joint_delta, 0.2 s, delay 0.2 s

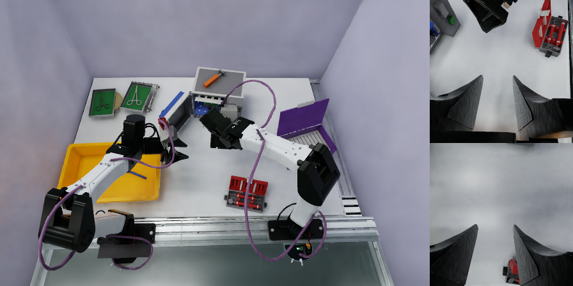R joints 47 98 79 -45 27 45, 304 -50 132, 60 -1 -80, -6 -100 -2, 50. L joints -15 71 39 -3 61 32, 254 92 165, 15 -95 -28, -99 -16 0, 44. Camera -168 7 956, 49 -2 -87, -3 -100 1

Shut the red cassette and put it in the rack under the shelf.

R419382420237270549502 L248573400730372449499
